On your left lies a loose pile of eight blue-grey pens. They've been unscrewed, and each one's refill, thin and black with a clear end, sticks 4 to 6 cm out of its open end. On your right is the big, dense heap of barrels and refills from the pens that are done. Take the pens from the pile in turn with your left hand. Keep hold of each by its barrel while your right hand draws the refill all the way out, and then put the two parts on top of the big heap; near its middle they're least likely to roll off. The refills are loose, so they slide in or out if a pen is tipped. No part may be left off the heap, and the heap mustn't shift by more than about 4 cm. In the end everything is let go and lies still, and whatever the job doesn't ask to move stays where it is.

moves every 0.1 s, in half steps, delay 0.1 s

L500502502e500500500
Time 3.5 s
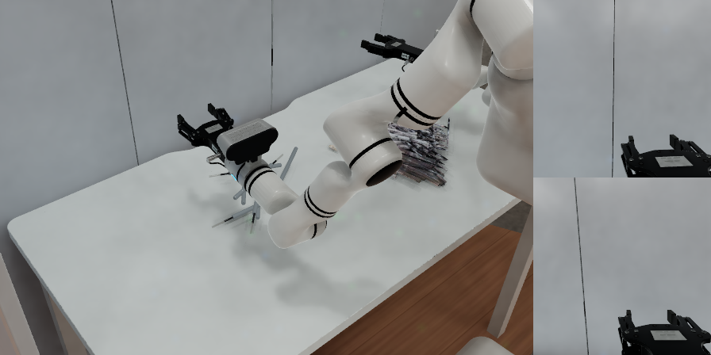C538 R565653584421496561561510579063e643616500 L467649492442487581582497558062e536613410

L499506510498502496500e496498502
L502514522499504490500e490494501
L502518532497506486500e484490503
L501524540495506482500e480486505
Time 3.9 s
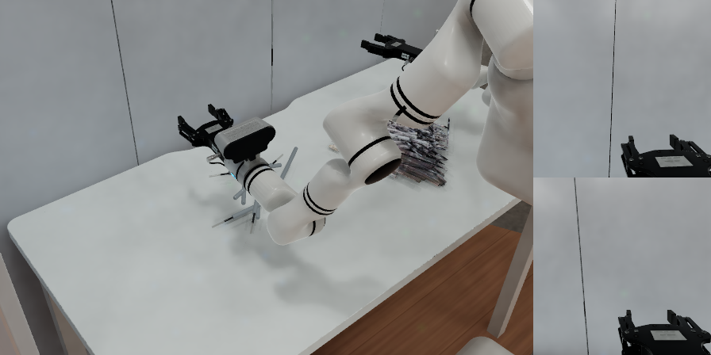C538 R565653584421496561561510579063e643616500 L468651494443490582582494557062e536612410

L503528546496508478500e477484508
L506532553494510473500e477482512
L514534561490510473500e473478510
L521536564488512469500e471476512
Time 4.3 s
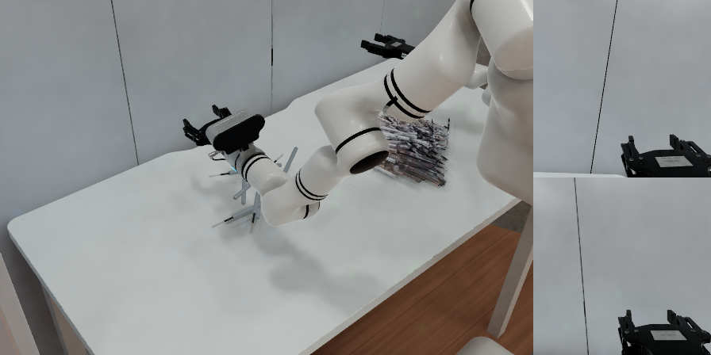C538 R565653584421496561561510579063e643616500 L470659506448506585583479552062e531608413

L527536564488514467500e473474516
L536536563484514467500e474472520
L550538562482514469500e472466520
L558536556480514468500e472464522
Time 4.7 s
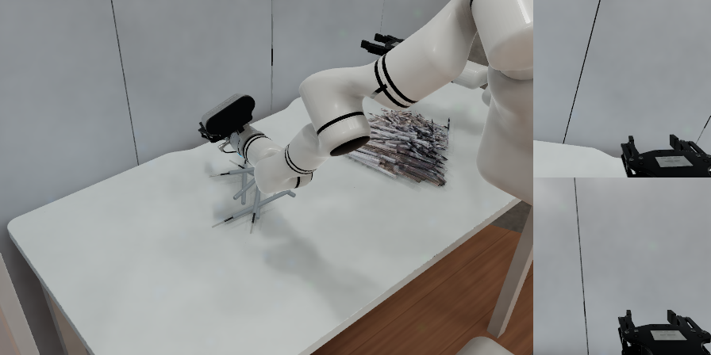C538 R565653584421496561561510579063e643616500 L478668518461527588581464547062e525603416

L565534549476514468500e472460522
L573528539474516468500e470456520
L574524525472514472500e472454520
L575522511468514478500e474452522
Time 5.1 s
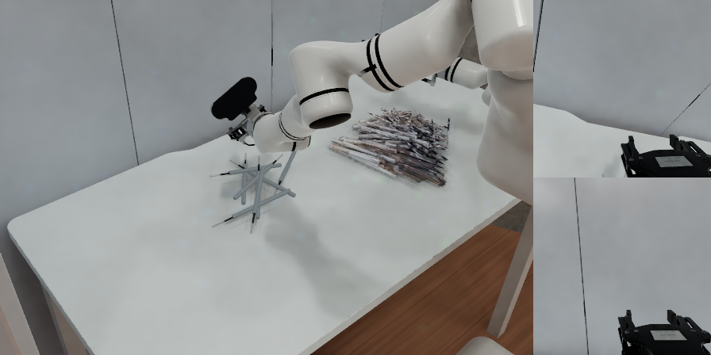C538 R565653584421496561561510579063e643616500 L493676526479551584575454547062e520595420

L576518498468512478500e476452522
L573512483465512479500e478450520
L570508471463510483500e481450519
L559502460462512493500e485450519
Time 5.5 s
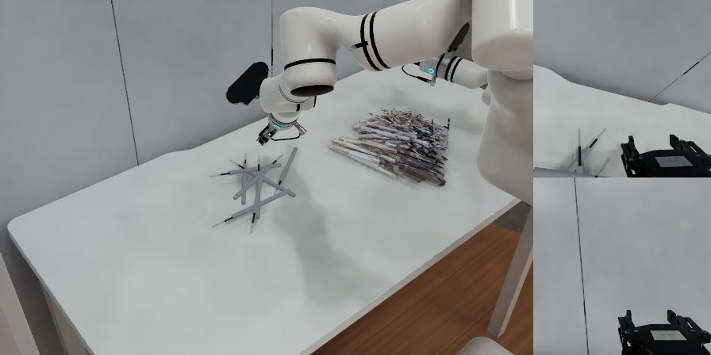C538 R565653584421496561561510579063e643616500 L510680522495573569572455553062e516585424

L552496450464510495500e487450517
L540492441464508497500e489450515
L529488434466506502500e491450515
L521482431468506504500e493452514
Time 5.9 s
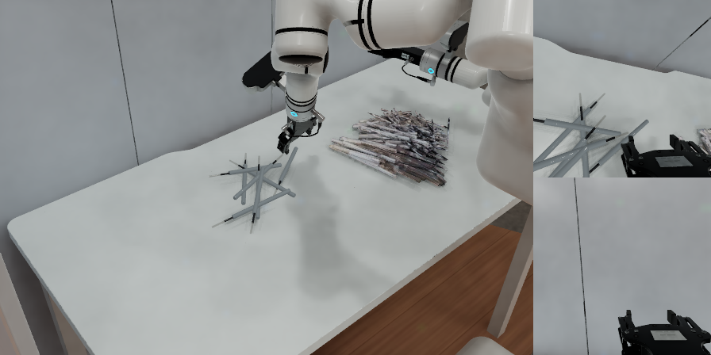C538 R565653584421496561561510579063e643616500 L520680510501588547573467560062e514576428

L509478430469506508500e495456512
L501476434471502508500e497460510
L496472438473502510500e497462510
L492472443477502510500e499466508
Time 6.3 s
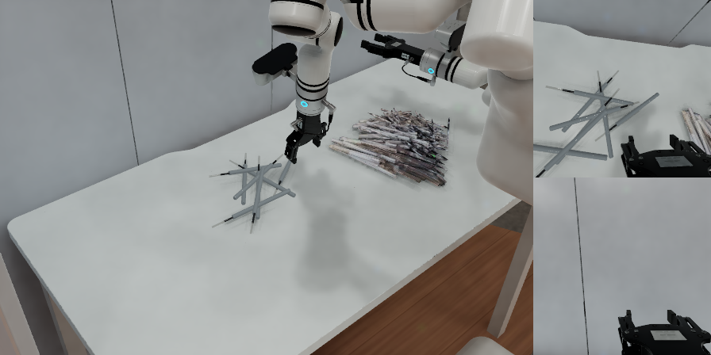C538 R565653584421496561561510579063e643616500 L522676495497596527576484564062e513567429

L490472449481502511500e500470506
L487474457483500511500e500474504
L488478465487502509500e500480504
L492484477493502508500e500484502
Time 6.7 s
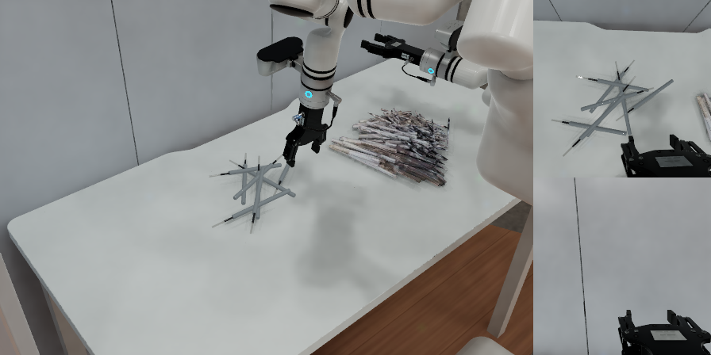C538 R565653584421496561561510579063e643616500 L520671486491598515577497564062e512562430

L493490487496500504500e500490500
L494494496e500496502
hold
hold
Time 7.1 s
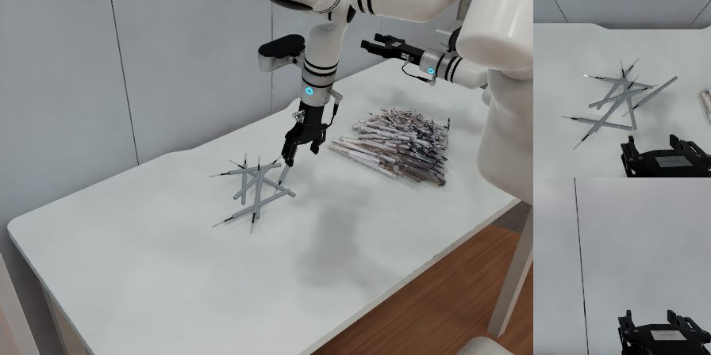C538 R565653584421496561561510579063e644616500 L520670484489599513577500564062e512561431

hold
hold
R507504486492498495500 L488502495500500502460
R516510473483496491500 L479506488500500502460
R531518458475496482464e596540415 L469512482504510500470
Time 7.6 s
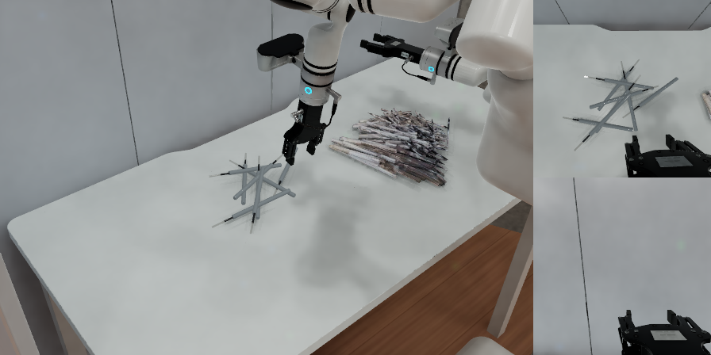C538 R565653581419502559558514580063e651619495 L518670484489598514577500563031e511561428

R537522455472496478464 L467514480506518500489e476518450
R543518459474496478475 L464514475508524503500e472520440
R547518465476496476493 L464516475510530505500
R547518465476494474500 L464516475512532503500
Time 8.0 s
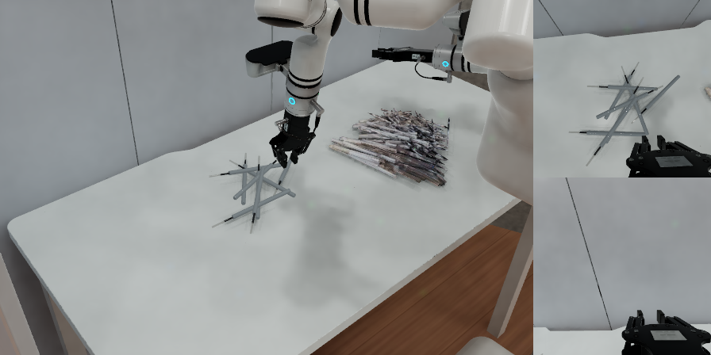C538 R569657571418523553557526578027e668619490 L512672481490597520587498550020e508563421

R544514467478494474500 L463516479512532503500
R544510471478492476500 L464520477512530503500
R538506469476492478500 L465520479512530503500e490522439
R534504468473492480500 L465524479512530503500e494528443
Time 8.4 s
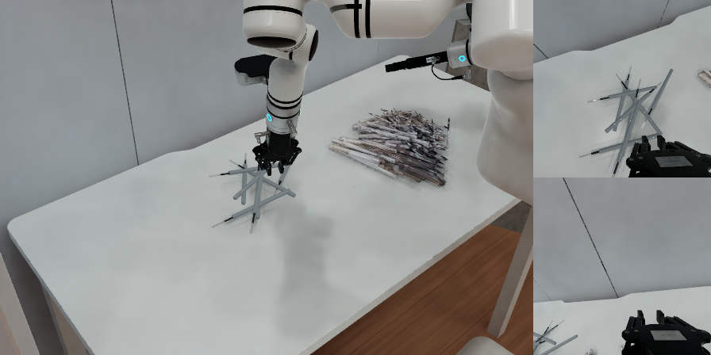C538 R577662560422548539558535574027e685597510 L504675478495594533598498521020e504566408

R529502466473492480500 L469528480512528501500
R529504466473492480500 L475528486512528501500
R527504464473492482500 L480528495512528501500
R525504464473492482500 L494528496508522499500
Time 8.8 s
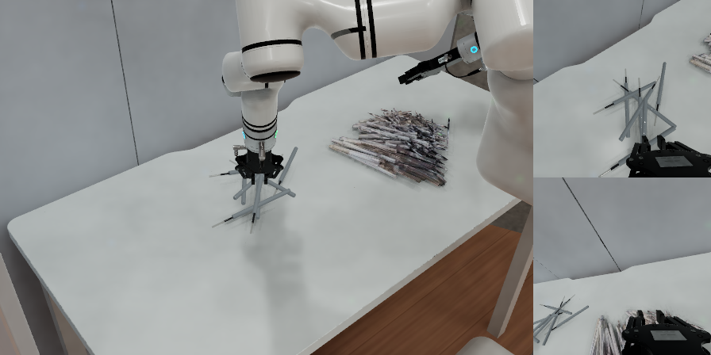C538 R583665551428565522560542568027e683576523 L498679477501591542600501496020e504572400

R523504460471490482500 L502526496506516498500
R519500463473490484500 L506516498504508498500
R516500473479494486500 L506508496
R512500479483496489500 L504504498
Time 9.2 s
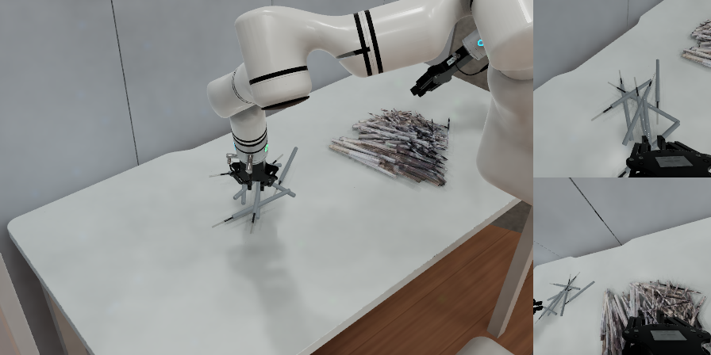C538 R589668542436577504562548562027e675563529 L497682476504589545599501489020e506577397

R507500480485494491500 L504502498
R507500486487494491500e486492503 L504502498
R505502488488496493500e494500502 L504502498
R509506489492492493500
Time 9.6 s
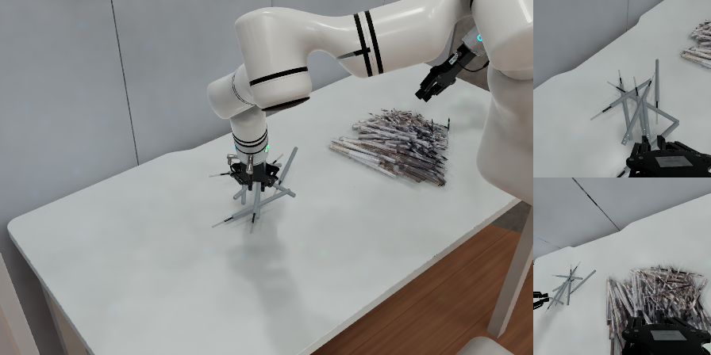C538 R590668538441580494563551558027e670559530 L498682476504589545599501489020e506577397

R507506484488496493500
R505502488488498493500
R505502488487496491500e490508503
R503502492488496493500e498514502
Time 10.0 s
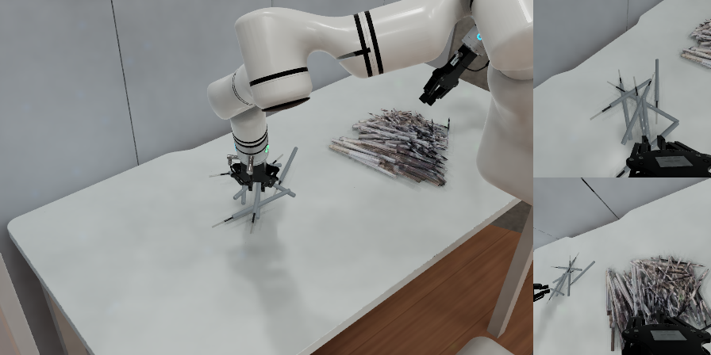C538 R592669535446583485565553554027e668559531 L498683476504589545599501489020e506577397

R502504496
R504504496
hold
hold
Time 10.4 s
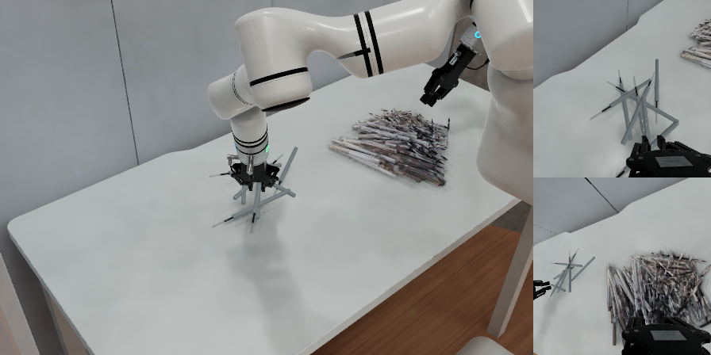C538 R592669535447583483565553554027e668561531 L498683476504589545599501489020e506578397

hold
L500504506
L501508510
L501506510
L501506510
L499508510
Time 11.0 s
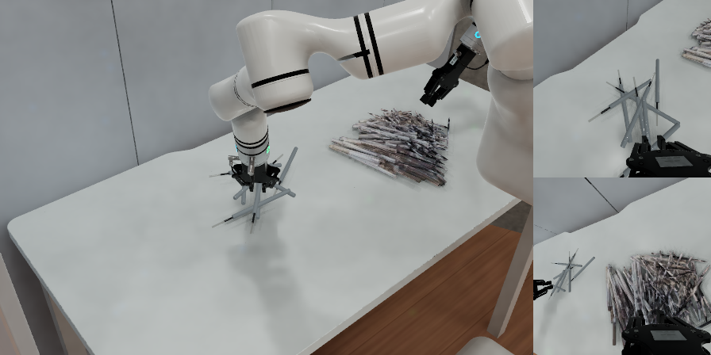C538 R592669535447583483565553554027e668561531 L498684477504589544599501489020e506579399

L503506508
L503506510
L499508512
L499506510
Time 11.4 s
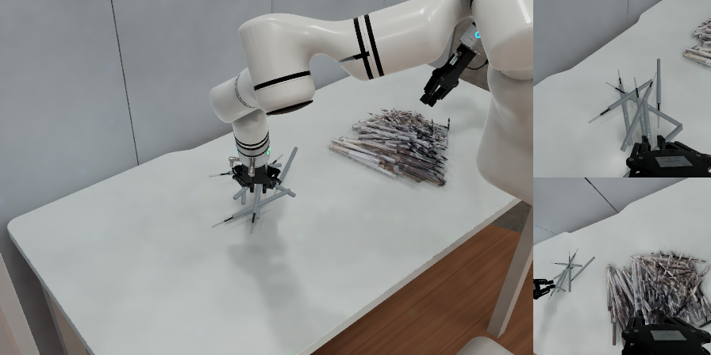C538 R592669535447583483565553554027e668561531 L498686479504590544599501489020e507580400

L501506508
L501508510
L501506508
L501506510498500498500
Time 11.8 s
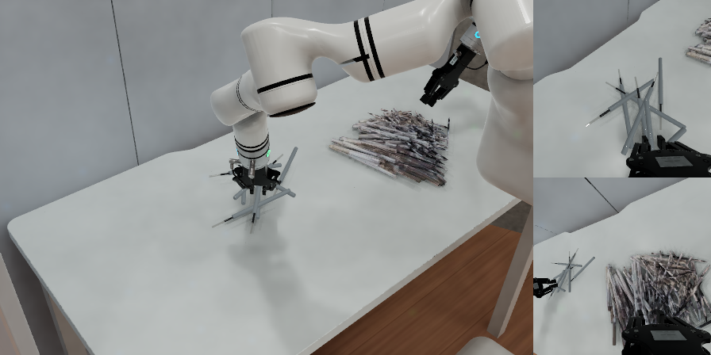C538 R592669535447583483565553554027e668561531 L499688480505590544599501489020e508582402

L499508510
L503506510
L503506508
L499506508
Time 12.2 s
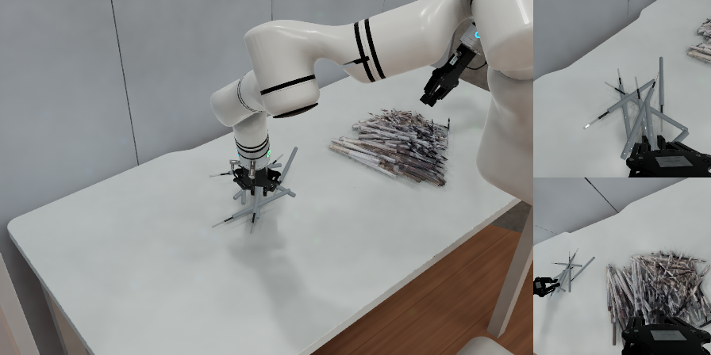C538 R592669535447583483565553554027e668561531 L499690481505590543599500489020e509584404

L502504506502500500480
L502502504502500500480
L498500502500500500491
L498500502500500500493
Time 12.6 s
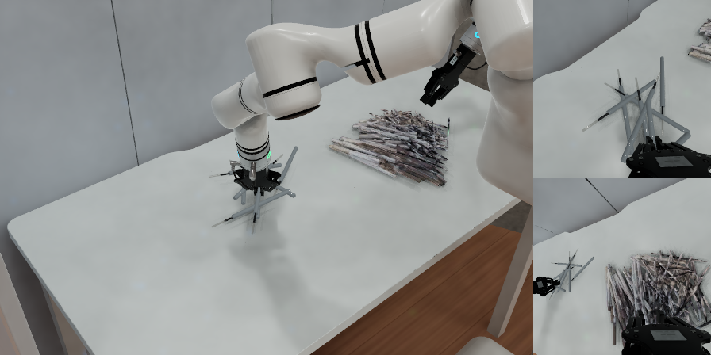C538 R592669535447583483565553554027e668561531 L499690482505590544599500489008e509585404

L500500500500500500493
L500500500500500500493
hold
hold
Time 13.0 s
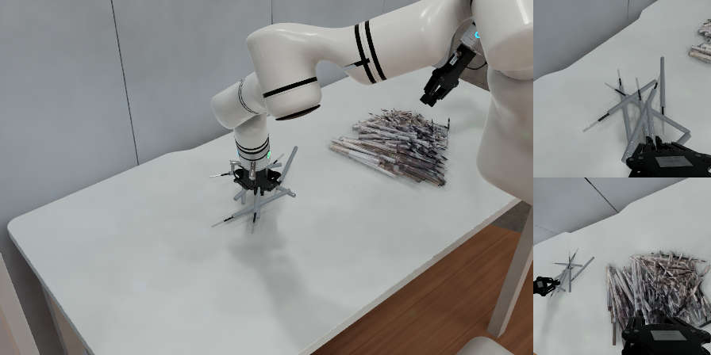C538 R592669535447583483565553554027e668561531 L499690482505590544599500489008e509584404

L500486500
L502474502
L505458508498496500493
L511450513498490498493
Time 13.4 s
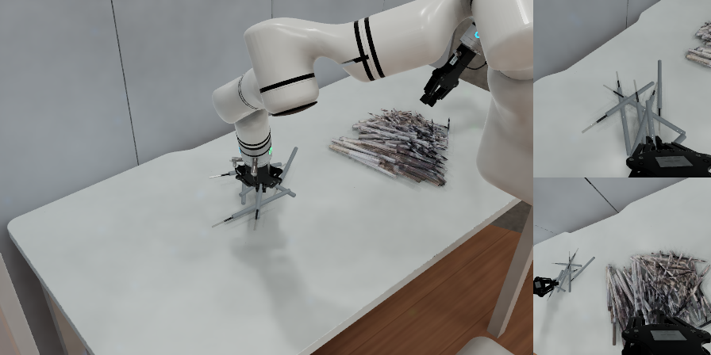C538 R592669535447583483565553554027e669561531 L501687482506590543600498492008e508581405

Re516516495 L524448528500488496493
Re520518495 L534456535498484494493
R503504492 L545466541499484492493
R493500485 L547472544500484494493
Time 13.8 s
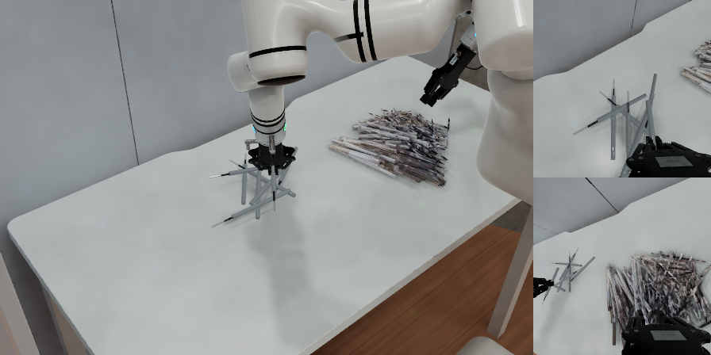C538 R593670535448583483565552555027e670563530 L508679488506590542600491505008e506574409

R481492479 L551480542500482494493
R482494475500498502500e510512497 L555482546501484492493
R478492472e510516497 L559488546501486492493
R480496468498498504500 L561492543499484492493
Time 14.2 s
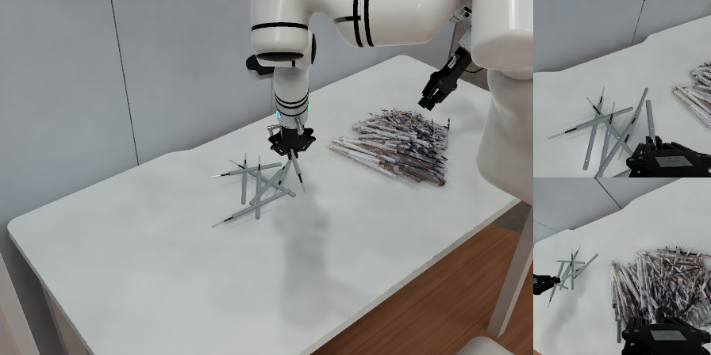C538 R590669530447583482565553555027e670563530 L518676496505590543597485521008e507571417

R479494464 L563494543501484492493
R476494468500498502500 L561494545501484490493
R474492468 L561496541501484490493
R470490470500498504500 L559496542503482492493e524522534
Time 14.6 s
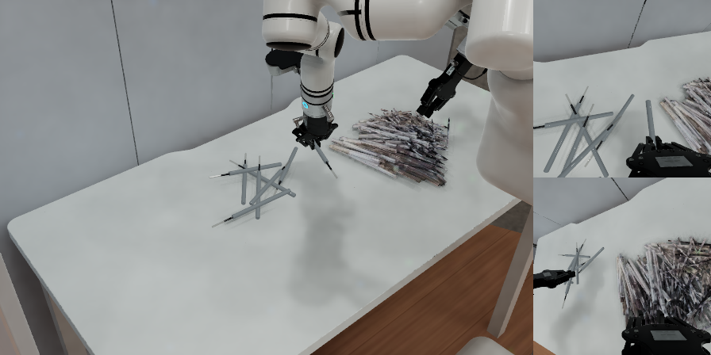C538 R587669523447583480564554555027e668563531 L530675504505590543591478535008e511572425

R470490468e500512500 L563496541503484492493e526524534
R472492466500498504500e500514500 L565500539501484490493
R472492466502494506500 L561500541503484492493
R474492468 L559500540503484492493
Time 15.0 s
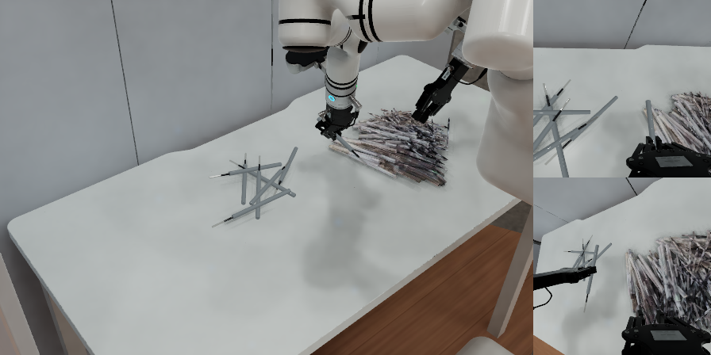C538 R583669515447582478562555556027e666563531 L541675512504589545583472548008e516576432

R477490482 L540500525502492496493
R477488482 L534498523502492496493
R477490482e500512500 L532500522500488496493
R476488478500498504500e506518498 L538498525502490496493
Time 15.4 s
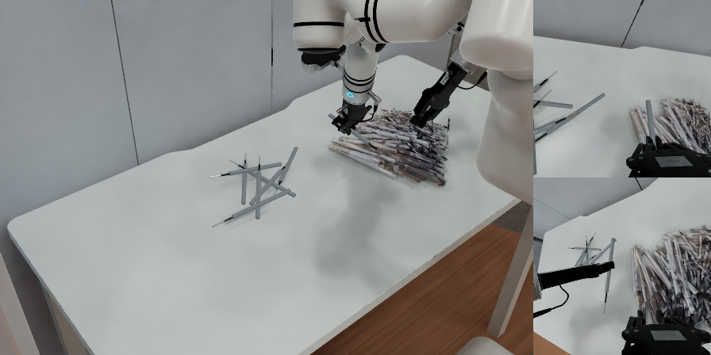C538 R582669512447582479563555555027e663563532 L548675516504589546578469554008e520578436

R483492489500496504500 L527498516
R485494489 L519500513502496496493
R482492493 L515500513500490496493
R481490491502498506500 L517498513500492496493
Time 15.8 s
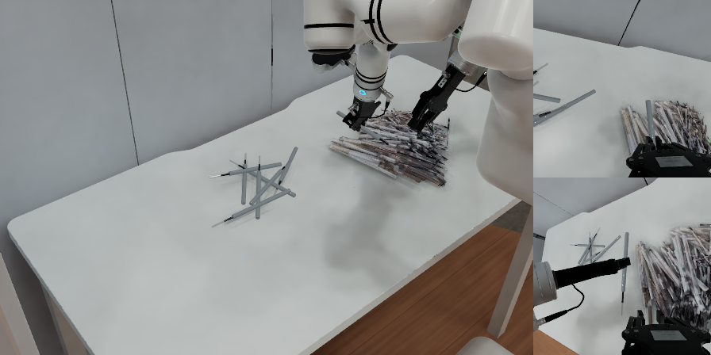C538 R580669508447582477562556556027e663565532 L553675520503588547573466559008e524580439

R480488493502498506500e512518497 L517498511502494498493
R482490493e514522497 L513498511502494498493
R485492491 L515498509502494496493
R483492491 L515498511502490496493
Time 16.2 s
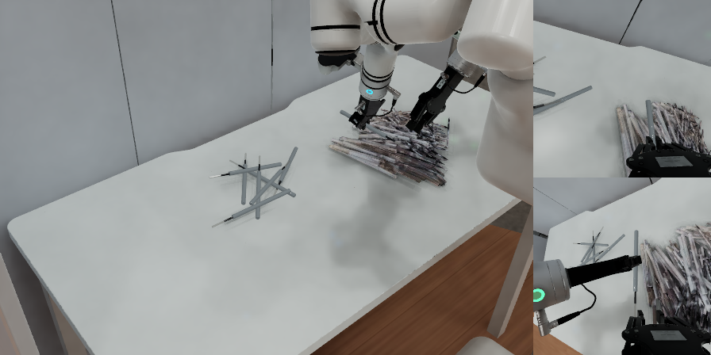C538 R579669506447581476561556556027e664566531 L556675522503587548570464562008e527582441

R482490495e510520497 L510500507500492498493
R484490499e516522495 L506500504
R492494501
R490492505
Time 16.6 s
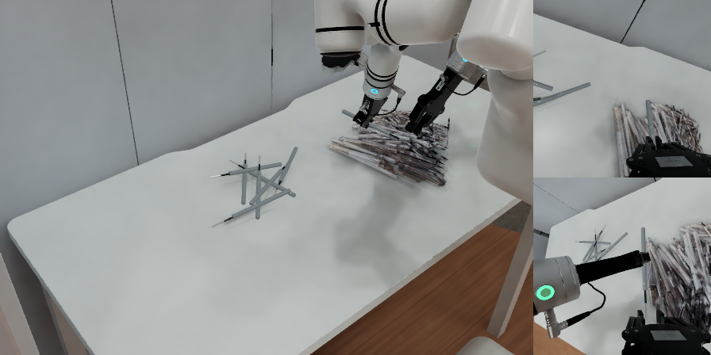C538 R578669505447581476560556557027e664568531 L557675523502588548567463564008e528582441

R487490507
R487492507
R487490507
R492494505
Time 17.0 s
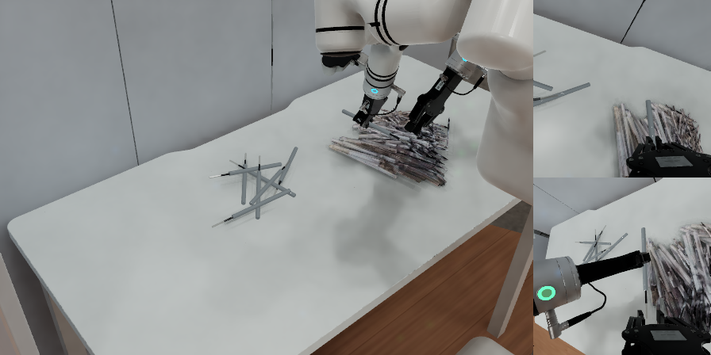C538 R577668505446581477560557557027e664568531 L557675523502587548567463564008e528582441

R496496504
hold
hold
hold
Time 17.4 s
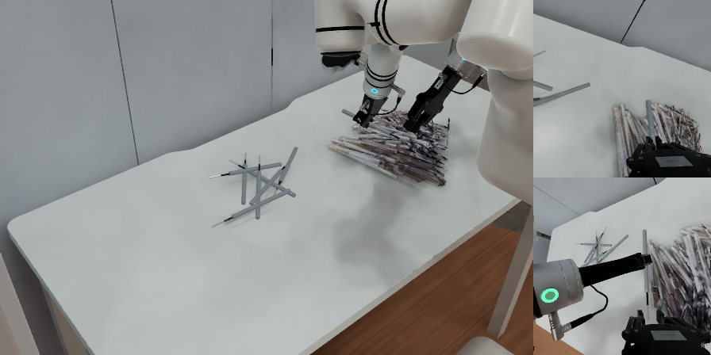C538 R577667505445581477560557557027e664569531 L557675523502587548567463564008e528582441

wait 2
R492512499
R486522499504502500500
R480528495506502500500
R476524492510498501500e492546493
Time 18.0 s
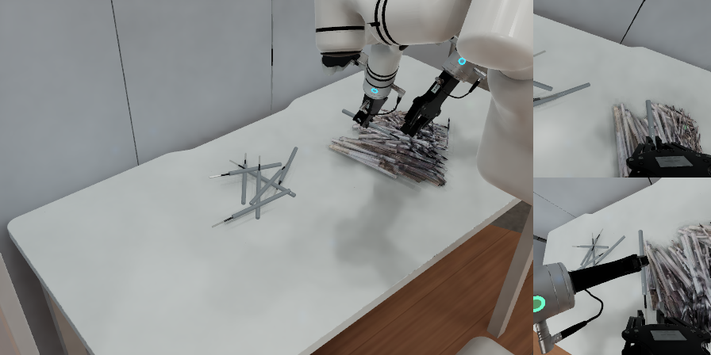C538 R575671506445581480562555556027e662571531 L557675523502587548567463564008e528582441

R478520492508498501489e507558488
R491524491504500500489
R496516494502500498478
R496504496500500500483
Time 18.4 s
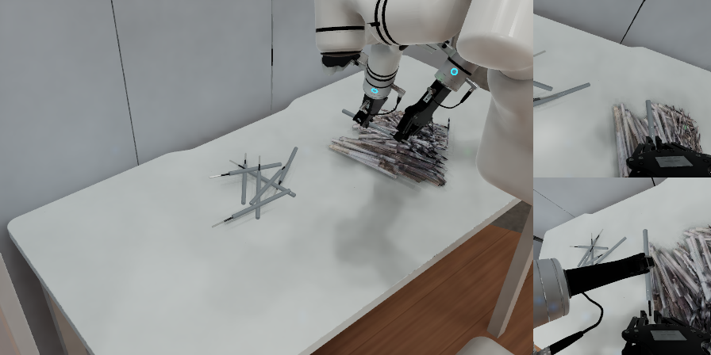C538 R572675505445582483562553558008e662578530 L557675523502587548567463564008e528582441

R498500498500500500493
Re508514495
R509500489e521520491
R520502475
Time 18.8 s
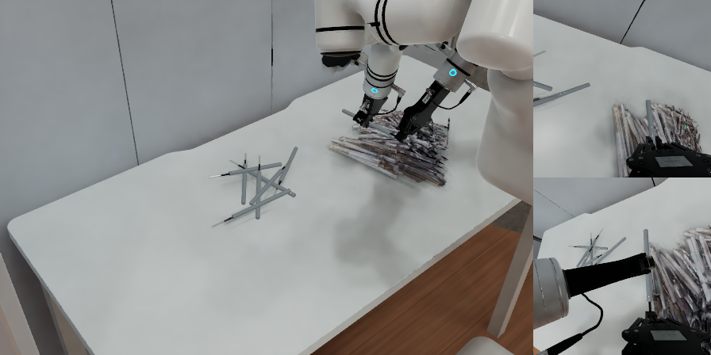C538 R572675505445582484562553558003e663580529 L557675523502587549567463564008e528582441

R529502466
R533500462
R537500461
R539500461
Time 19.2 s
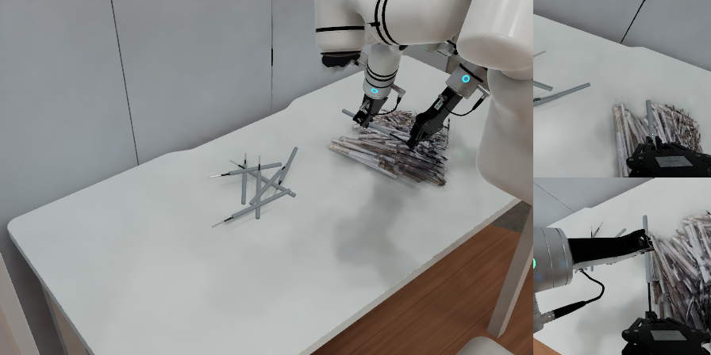C538 R578675498445582483562553558003e670584526 L557675523502587548567463564008e528582441

R537498463
R535498464
R528500470e542528469
R526500476e538526471
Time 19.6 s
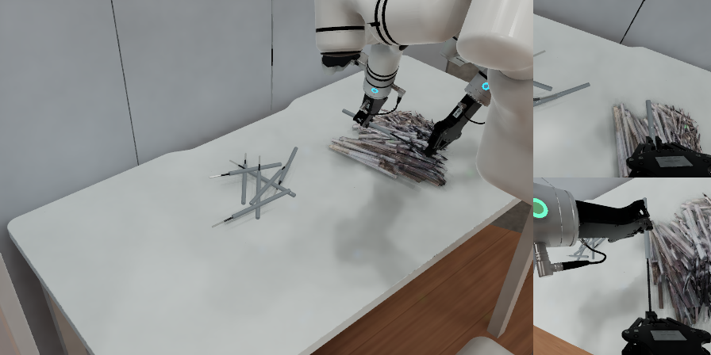C538 R585675491445582483561553559003e677587522 L557675523502587549567463564008e528582442

R527500488 L506500500
R530500504500500498498 L510502503
R534502531502500494498 L516502505
R535504545503502492498 L518504507498502502493
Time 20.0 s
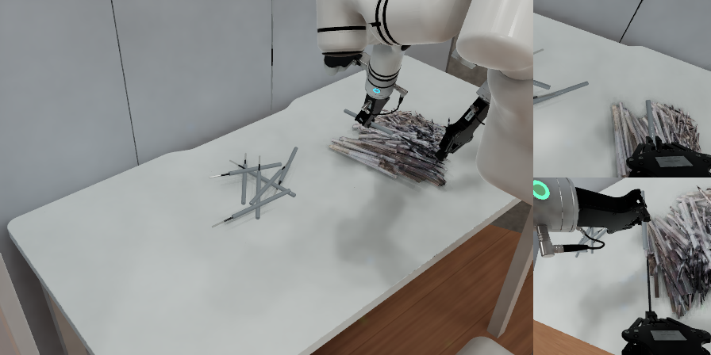C538 R591675490447583482562552558003e682587520 L559675523502587549567463564008e529582443

R528504562504502494498e509460513 L522504508
R523506566504502494498e503460514 L525504508498500502493
R517506569504504494498 L525506508
R511508569505502492498 L527506510500500504493
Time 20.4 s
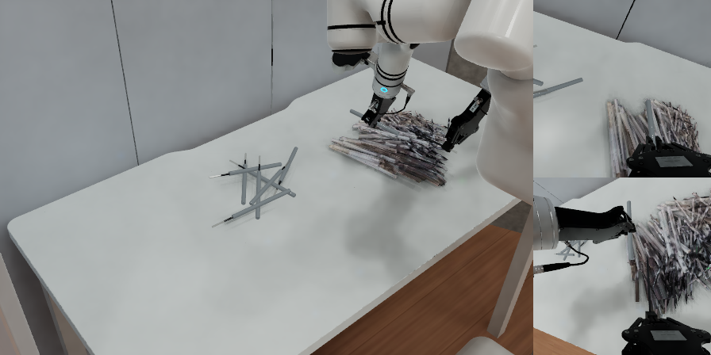C538 R596677501450585485565549558003e682579523 L563676525501588547567465565008e534583445

R505508571505502492498 L525506510
R501506570504500494498 L527508508498502502493
R499508568502500494498 L525510508
R495510568502504494498e486504505 L527510508
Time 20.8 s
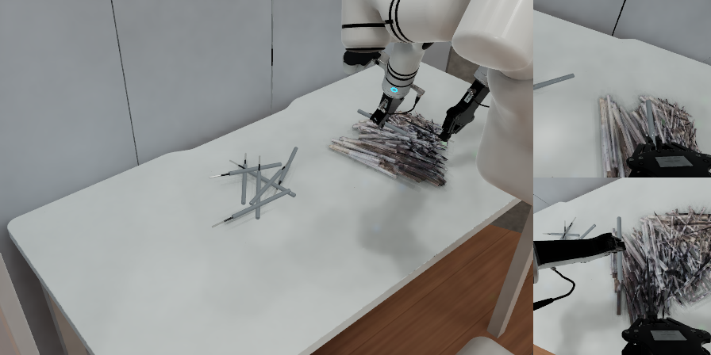C538 R597679514454588486567544560003e678573527 L567678527499588547568466565008e539584448

R495506540e498512498 L518506505498502502493
R498510526 L516506503e519490513
R500514528498500496498 L514508505e519490513
R495512536 L516506507
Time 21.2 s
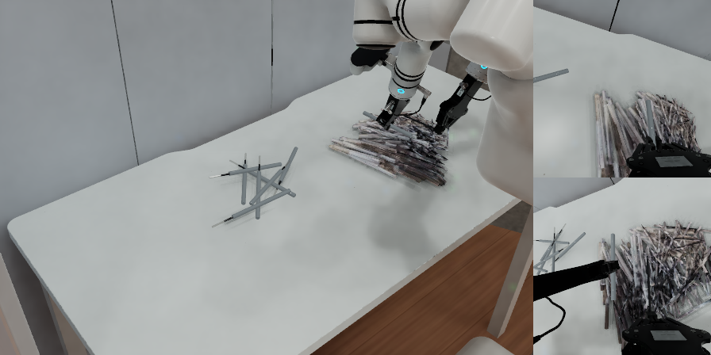C538 R597681523456589488569542559003e675574527 L571680528499589546568467565008e543584450

R493506518500500498498 L510504503
R495508512 L508506501
R495508512500498496498 L506508500
R497510514 L506508500498500502493
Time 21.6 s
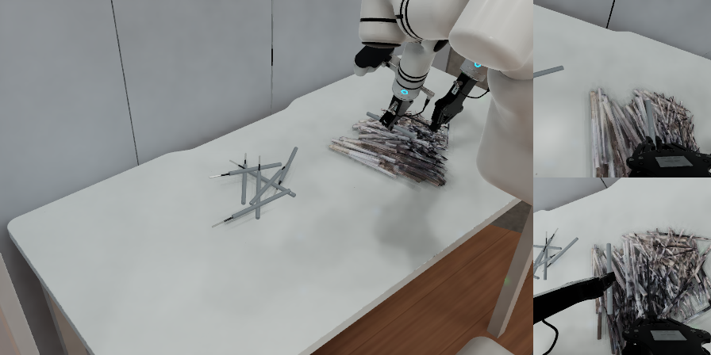C538 R596683527458590489570540559003e674576528 L572680528499589546568467565008e545583451

R493506512 L504508500e515492509
R495508508500500498498 L506506502
R496510506 L506506504
R496512504502500498498 L504512502
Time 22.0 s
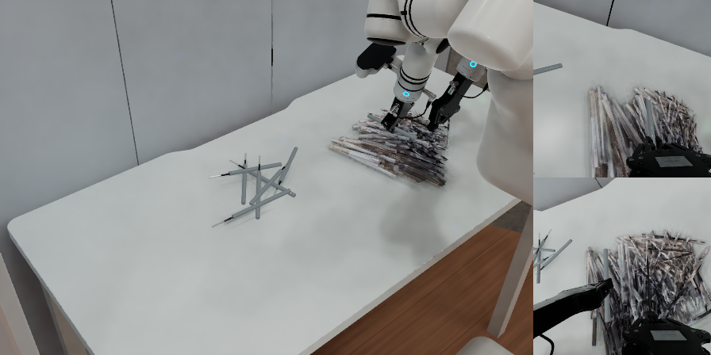C538 R595685530459591489571539559003e671577528 L573682529498589545569468566008e548583452

R500508500 L504510498
R498502498 L502506498
Le506494504
hold
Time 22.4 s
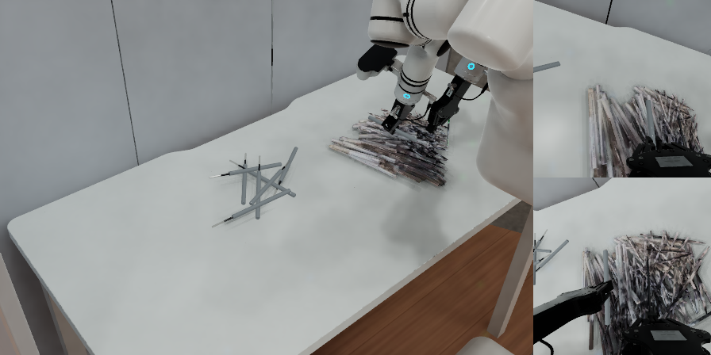C538 R595686530460591490572538559003e670578528 L574684528498589545569469565008e549584453

L500496502
L496496502
hold
hold
